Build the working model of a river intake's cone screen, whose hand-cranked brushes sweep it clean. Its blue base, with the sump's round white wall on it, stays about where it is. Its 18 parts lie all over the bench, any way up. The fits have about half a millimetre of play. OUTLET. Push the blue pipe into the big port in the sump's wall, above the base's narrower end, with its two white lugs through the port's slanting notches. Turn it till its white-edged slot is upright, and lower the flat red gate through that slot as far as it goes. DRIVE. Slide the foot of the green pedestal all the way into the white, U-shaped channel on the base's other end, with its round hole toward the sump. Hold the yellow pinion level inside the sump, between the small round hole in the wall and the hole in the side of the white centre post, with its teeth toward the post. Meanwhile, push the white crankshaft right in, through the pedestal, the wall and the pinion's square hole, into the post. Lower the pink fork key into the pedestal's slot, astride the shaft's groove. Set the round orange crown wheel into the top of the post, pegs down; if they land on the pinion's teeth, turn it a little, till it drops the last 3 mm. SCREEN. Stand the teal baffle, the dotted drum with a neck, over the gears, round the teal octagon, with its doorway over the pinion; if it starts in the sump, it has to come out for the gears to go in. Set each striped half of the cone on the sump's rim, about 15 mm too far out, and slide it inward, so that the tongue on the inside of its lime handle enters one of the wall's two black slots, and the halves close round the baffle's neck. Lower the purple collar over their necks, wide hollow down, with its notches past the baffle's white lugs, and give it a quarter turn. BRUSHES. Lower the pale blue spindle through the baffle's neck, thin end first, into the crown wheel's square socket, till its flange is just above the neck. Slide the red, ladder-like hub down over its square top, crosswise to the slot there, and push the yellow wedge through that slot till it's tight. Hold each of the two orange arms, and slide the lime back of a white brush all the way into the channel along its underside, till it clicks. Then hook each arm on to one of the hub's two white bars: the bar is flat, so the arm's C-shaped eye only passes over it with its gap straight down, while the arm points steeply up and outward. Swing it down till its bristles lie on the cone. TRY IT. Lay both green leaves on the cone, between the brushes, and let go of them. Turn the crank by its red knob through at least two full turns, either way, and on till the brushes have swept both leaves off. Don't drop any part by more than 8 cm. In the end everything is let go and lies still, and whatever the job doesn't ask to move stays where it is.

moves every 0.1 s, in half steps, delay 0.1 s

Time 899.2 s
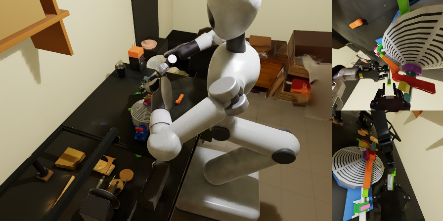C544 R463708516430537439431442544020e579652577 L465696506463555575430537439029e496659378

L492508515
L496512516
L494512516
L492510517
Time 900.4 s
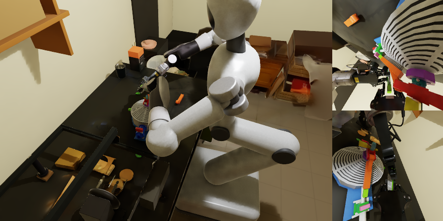C544 R463708516430537439431442544020e579652577 L462701512464556575430537439029e495660384

L500500500500500500470
L500500500500500500483
L500498500500500500486
L500498500500500500486
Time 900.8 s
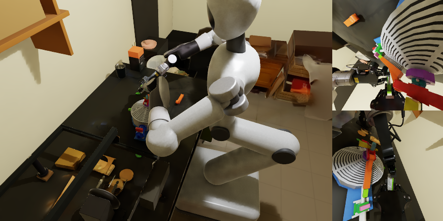C544 R463708516430537439431442544020e579652577 L462701512464556574430537439014e495660384

L500500500500500500486
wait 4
R502500499500500500514
R502500501500500500514
R502500499500500500512
hold
hold
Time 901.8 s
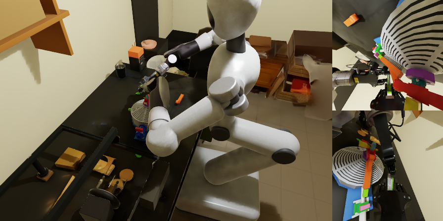C544 R463708516430537439431442543033e580652577 L462701512464556574430537439014e495660384

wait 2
R512494513
R526486524
R542480537
R555476544501500498500
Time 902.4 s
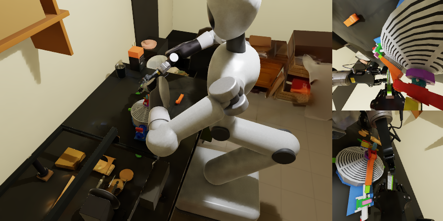C544 R467706519430537438431442544033e584650578 L462701512464556574430537439014e495660384

R563492542507502489500 L507490496500508500490
R564504533509504483500 L516480491498516501490
R573522520515504473500 L520466482496526501490
R581538512518506463500 L527456479498534499490
